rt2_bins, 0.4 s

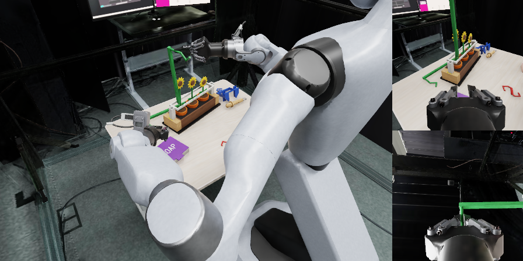R 521 183 428, 63 78 -6, 3 -10 -99, 8. L 389 330 212, 59 -63 -51, -73 -69 0, 24. Camera -252 611 825, 62 -41 -67, -56 -83 -1

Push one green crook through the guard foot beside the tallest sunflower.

0 140 129 127 138 131 129 255 128 128 128 128 128 128 183
